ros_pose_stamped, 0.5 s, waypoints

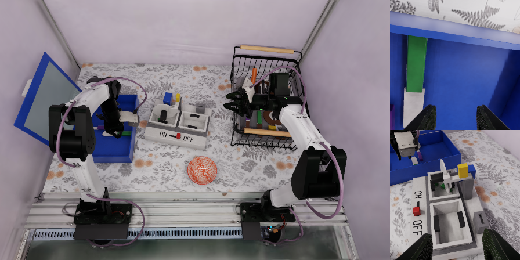R 349 -151 248, 33 85 -42, 93 -37 -1, 37. L 314 286 77, -18 -1 -98, -97 -19 18, 32. Camera -165 8 937, 50 -4 -87, -2 -100 4
right_pose: {position: {x: 0.3495, y: -0.1513, z: 0.2484}, orientation: {x: -0.698, y: -0.470, z: -0.444, w: 0.307}}
right_gripper: {position: 0.0371}
left_pose: {position: {x: 0.3135, y: 0.2860, z: 0.0774}, orientation: {x: 0.769, y: -0.633, z: -0.065, w: 0.061}}
left_gripper: {position: 0.0322}

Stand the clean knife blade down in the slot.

right_pose: {position: {x: 0.3493, y: -0.1514, z: 0.2484}, orientation: {x: -0.699, y: -0.469, z: -0.444, w: 0.307}}
right_gripper: {position: 0.0379}
left_pose: {position: {x: 0.3387, y: 0.2759, z: 0.0836}, orientation: {x: 0.705, y: -0.709, z: -0.002, w: 0.006}}
left_gripper: {position: 0.0316}
